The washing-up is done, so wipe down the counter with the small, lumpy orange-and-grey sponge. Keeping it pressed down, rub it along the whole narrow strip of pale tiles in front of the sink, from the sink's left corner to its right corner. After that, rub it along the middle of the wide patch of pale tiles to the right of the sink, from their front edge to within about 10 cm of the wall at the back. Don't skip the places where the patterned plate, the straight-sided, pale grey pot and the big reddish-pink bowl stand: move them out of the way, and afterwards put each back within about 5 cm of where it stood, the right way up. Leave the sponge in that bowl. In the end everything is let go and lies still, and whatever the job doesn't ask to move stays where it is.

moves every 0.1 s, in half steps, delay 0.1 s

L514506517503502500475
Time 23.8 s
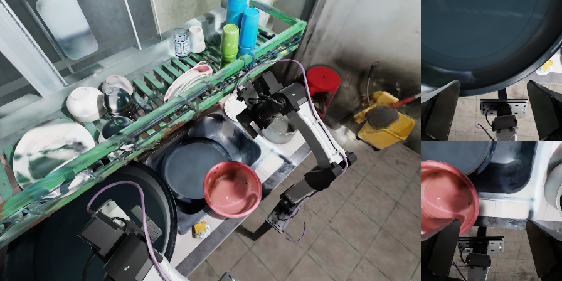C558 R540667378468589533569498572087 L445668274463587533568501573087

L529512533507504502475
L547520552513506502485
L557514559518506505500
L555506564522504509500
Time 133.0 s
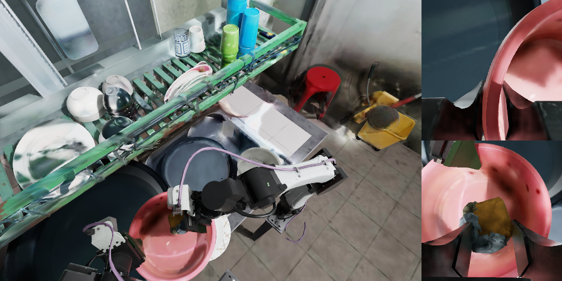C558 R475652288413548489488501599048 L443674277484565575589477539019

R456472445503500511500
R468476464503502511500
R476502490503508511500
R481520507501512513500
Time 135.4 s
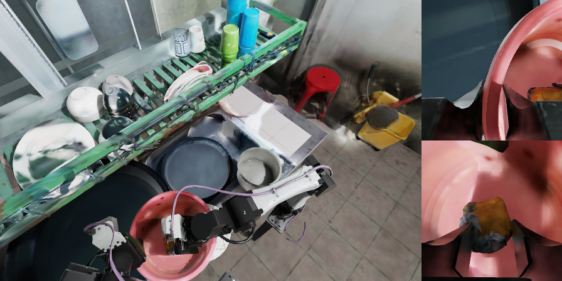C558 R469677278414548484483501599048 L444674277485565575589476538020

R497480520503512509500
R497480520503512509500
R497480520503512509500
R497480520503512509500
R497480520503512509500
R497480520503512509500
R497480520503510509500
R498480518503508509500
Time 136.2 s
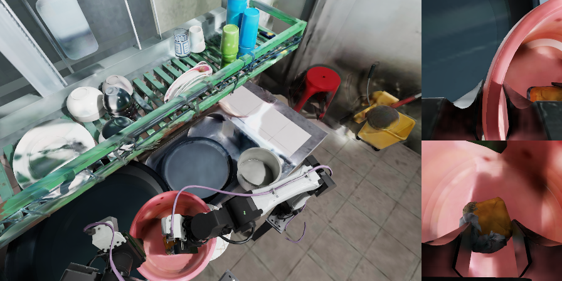C558 R469677278413547486484501599048 L444674277485565575589476538020

R498482513501506507500
R498484510501506507500
R498484507501504507500
R498484507500504506500
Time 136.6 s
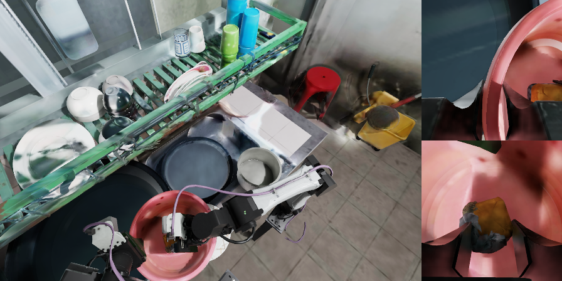C558 R469677280412547488486500599048 L444674277485565575589476539020

R498482504500502506500
R498482504500502506500
R498482504500502506500
R498482504500502506500
R498482504500502506500
R498484504500502506500
R500484503
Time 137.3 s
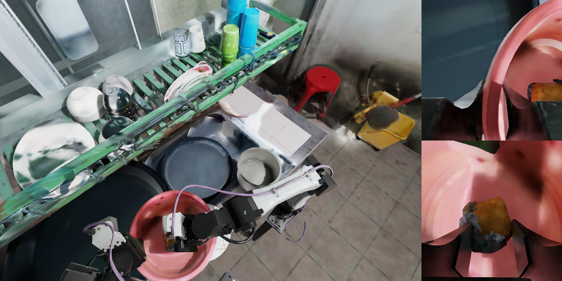C558 R469676280412546489487499599048 L444674277485565575589476539020

R499486501
R500486500
R499488499
R499488499
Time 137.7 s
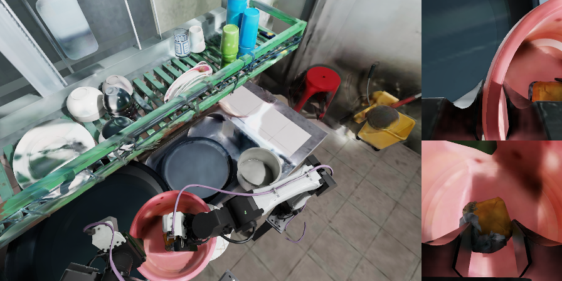C558 R469676280412546490488499599048 L444674277485565575589476539020

R499488499
R499488499
R499488499
R499488499
R499488499
R499488499
R499490499
R499492499
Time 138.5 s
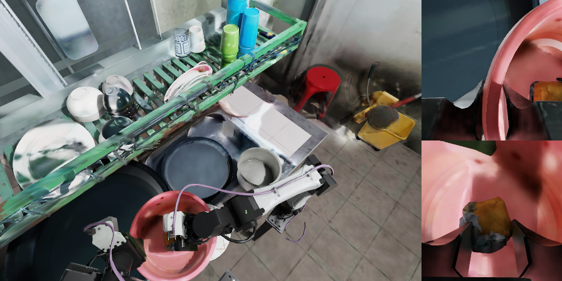C558 R469675281412546490488499599048 L444674277485565575589476538020

R497494497
R497496497
R497496497
R497496497
R497496497
R497494497500500503533
R497496497500500503533
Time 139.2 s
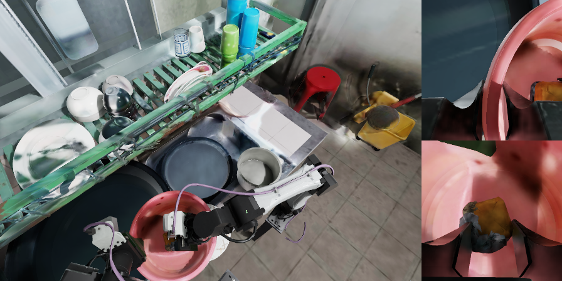C558 R469675281411545490488499599053 L444674277485565575589476538020

R499496499500500503523
hold
R510480496
R519464493
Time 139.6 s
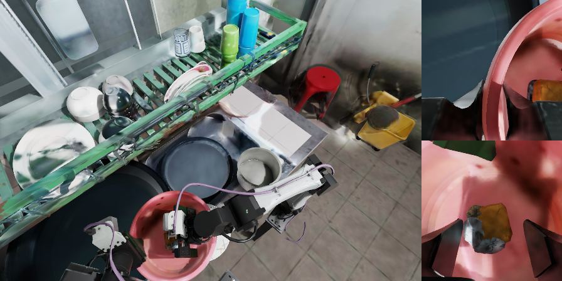C558 R469674280410543489488500599080 L444674277485565575589476538020

R523434492
R528408492
R524410499
R521436502503500489500
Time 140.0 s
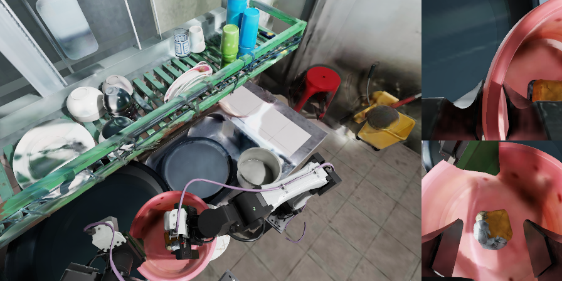C558 R470661278408538488487501599080 L444674277485565575589476538020

R531472521500500480500
R539496532496498473500
R548516548491496467500
R559510559484494466500
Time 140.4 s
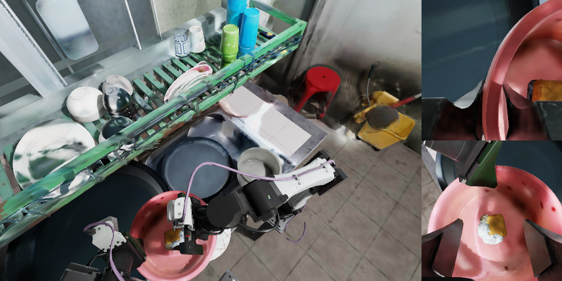C558 R473649281408538487487503599080 L444674277485565575589476538020

R566494558478492471500
R575482553474490472500
R578484547470488471500
R574494543471488470500
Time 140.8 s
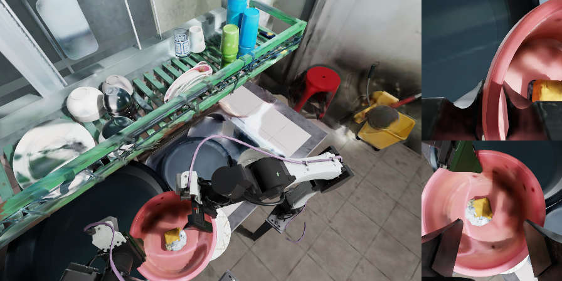C558 R480645293412544485489512599080 L444674277485565575589476538020

R575512544468486464500
R577524543466484461500
R566526526470484465500
R566534520467482465500
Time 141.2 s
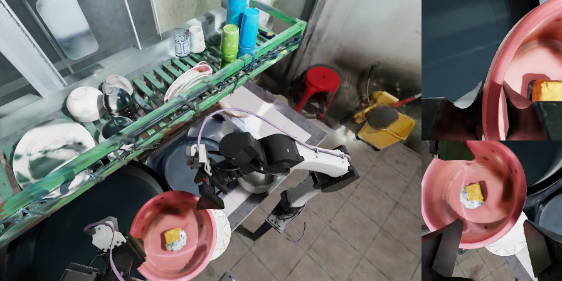C558 R488644306416550479491525596080 L444674277485565575589476538020

R569542520464480465500
R559538516468482470500
R558558514468482467500
R556576507466478464500
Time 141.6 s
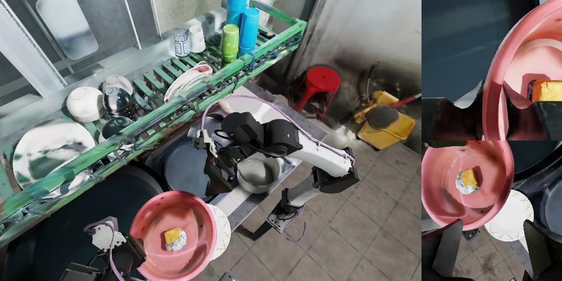C558 R494647313421554471492538592080 L444674277485565575589476538020

R554582510464480462500
R549584514463482464500
R545584507461480465500
R544588505461480465500
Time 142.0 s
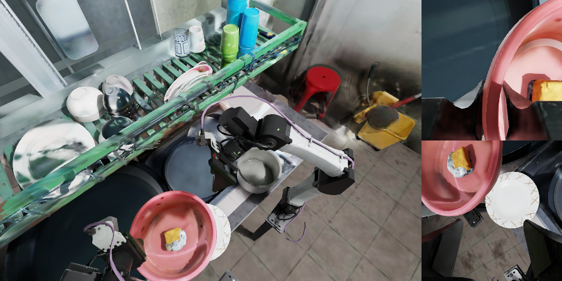C558 R499657319429560462494549587080 L444674277485565575589476538020

R538594502460482464500
R532600502457482464500
R531604501456484462500
R527574494461488471500
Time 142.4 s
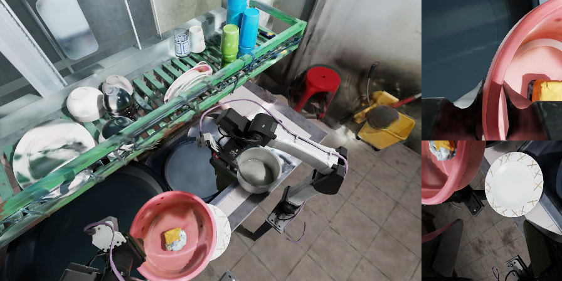C558 R502671324438563452497559581080 L444674277485565575589476538020

R524570488460488472500
R523570486457490472500
R523588492453490468500
R520572489458494471500
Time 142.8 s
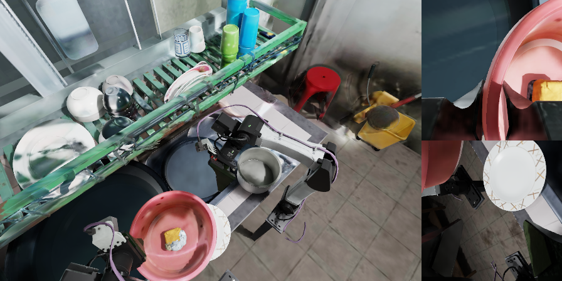C558 R504683326446563444499566575080 L444674277485565575589476538020

R517568486458494473500
R515566483457494475500
R513580488451494472500
R512566489457496475500
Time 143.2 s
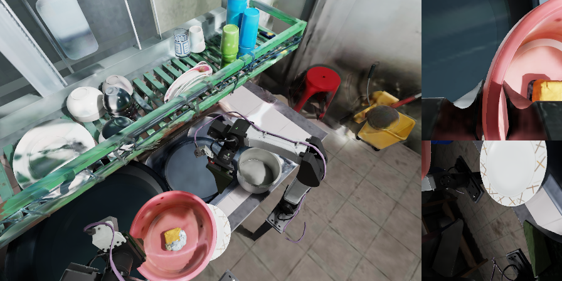C558 R505695327454561436504574568080 L444674277485565575589476538020

R510564488460498478500
R509562486461498479500
R507570487458500476500
R510560488461500476500
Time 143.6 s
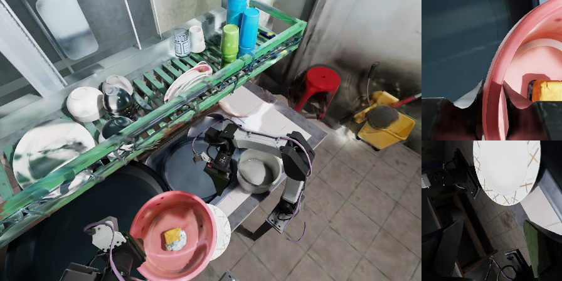C558 R505707327461559429509579561080 L444674277485565575589476538020

R510548488467502479500
R510534485469502485500
R510532485469504485500
R513532485469504482500
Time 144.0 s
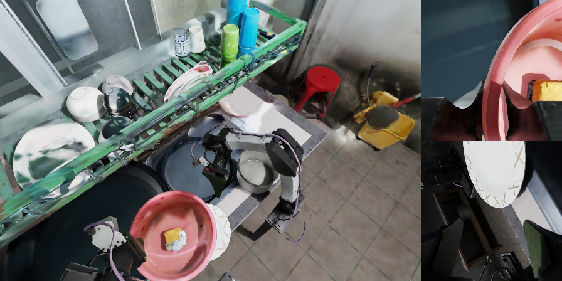C558 R504716328465557426511581557080 L444674277485565575589476538020

R513526485469504482500
R515516483471506484500
R515514483471506484500
R516512482472506485500
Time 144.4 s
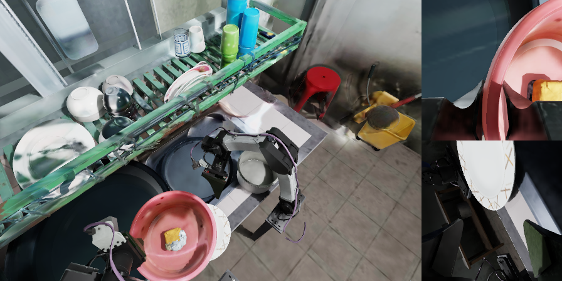C558 R504721328466556425512582556080 L444674277485565575589476538020

R513514482474506484500
R516516482472506482500
R516512482472506482500
R517508481472506482500
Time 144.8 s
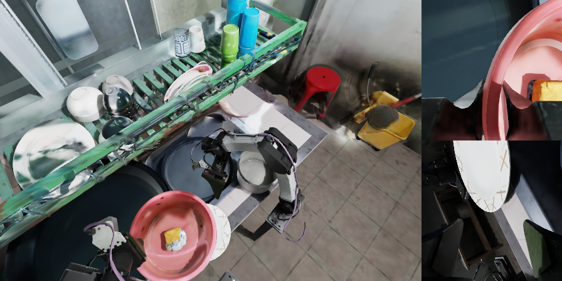C558 R504723328466556425512582556080 L444674277485565575589476538020

R519504479472506482500
R517500481472506482500
R519498479472506482500
R519498479472506482500
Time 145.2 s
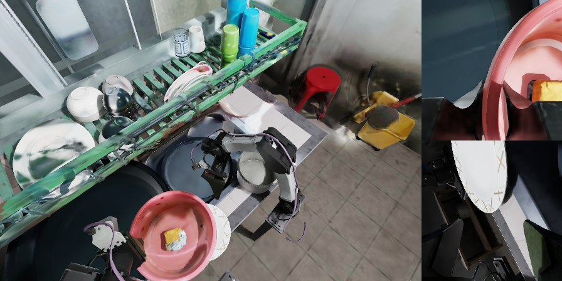C558 R504724328465556425512582556080 L444674277485565575589476538020

R519498479472506482500
R519498479472506482500
R519498479472506482500
R519498479472506482500
R517496481475506482500
R517490483479504487500
R514484486485502490500
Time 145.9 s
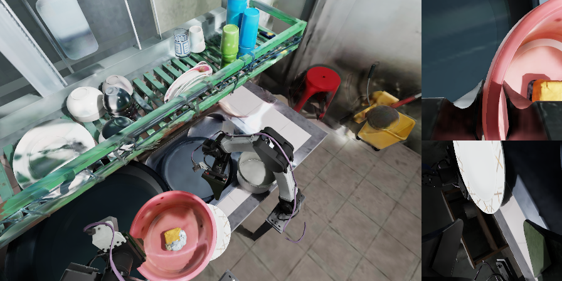C558 R504726327465552422514585551080 L444674277485565575589476538020

R514484486486502488500
R516486488489500488500
R516488488489500488500
R516488488489500488500
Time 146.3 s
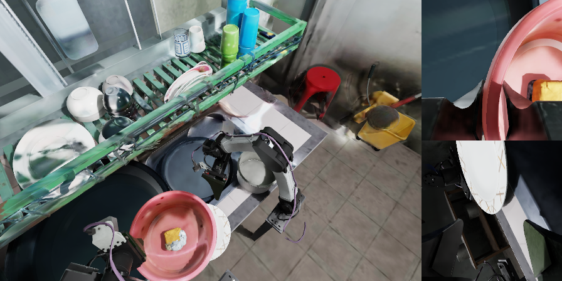C558 R504726327465551421514586549080 L444674277485565575589476538020

R514488489490502487500
R514488489490502487500
R514488489490502487500
R514488489490502487500
R514488489490502487500
R514488489490502487500
R514488489490502487500
